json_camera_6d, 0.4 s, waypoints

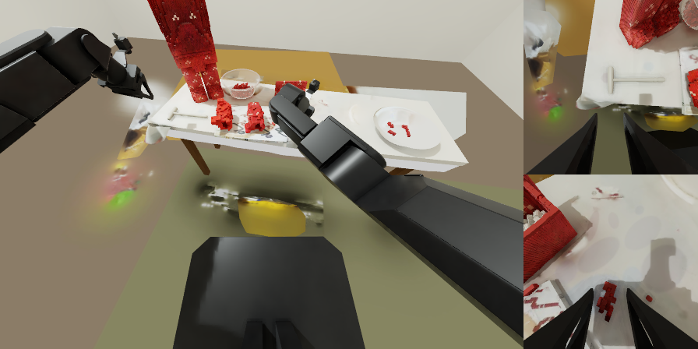R 162 -225 597, 41 5 91, 70 62 -35, 45. L -387 -262 485, 4 8 100, 99 11 -5, 35. Base. Camera 417, 1 -50 -87
{"right": {"position": [0.162, -0.225, 0.597], "rotation": [0.584, -0.780, -0.225, 0.698, 0.624, -0.350], "gripper": 0.045}, "left": {"position": [-0.387, -0.262, 0.485], "rotation": [0.111, -0.991, 0.079, 0.993, 0.107, -0.052], "gripper": 0.035}, "base": [0.000, 0.000, 0.000]}

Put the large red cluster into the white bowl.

{"right": {"position": [0.162, -0.227, 0.599], "rotation": [0.583, -0.779, -0.232, 0.699, 0.626, -0.346], "gripper": 0.040}, "left": {"position": [-0.387, -0.262, 0.484], "rotation": [0.111, -0.991, 0.078, 0.993, 0.108, -0.052], "gripper": 0.036}, "base": [0.000, 0.000, 0.000]}
